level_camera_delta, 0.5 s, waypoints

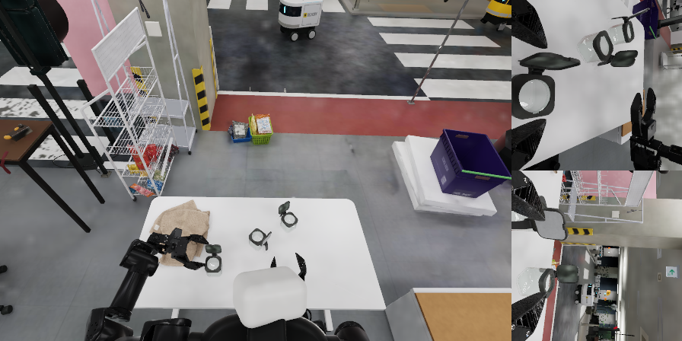R 151 1093 473, -17 -5 98, 98 -7 17, 92. L -190 1120 476, 86 51 1, 2 0 -100, 92. Camera 1251, 1 75 66, 100 -2 0

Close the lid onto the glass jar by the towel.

L515510445500501500499
